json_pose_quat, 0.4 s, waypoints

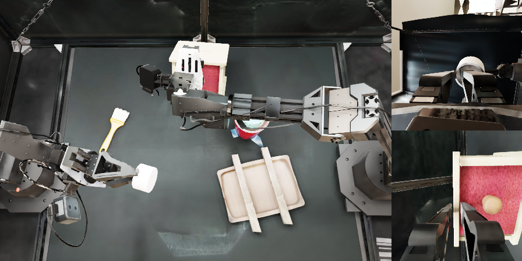R 252 14 180, 76 -13 -63, -63 4 -77, 10. L -65 125 330, -28 -91 31, -7 -30 -95, 7. Camera -202 0 959, 33 2 -94, 1 -100 -2
{"right": {"position": [0.252, 0.014, 0.180], "rotation": [0.267, -0.606, 0.670, -0.335], "gripper": 0.010}, "left": {"position": [-0.065, 0.125, 0.330], "rotation": [0.112, -0.094, -0.579, 0.802], "gripper": 0.007}}

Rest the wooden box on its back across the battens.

{"right": {"position": [0.229, -0.003, 0.273], "rotation": [0.237, -0.638, 0.686, -0.257], "gripper": 0.000}, "left": {"position": [-0.065, 0.125, 0.329], "rotation": [0.113, -0.092, -0.578, 0.803], "gripper": 0.000}}
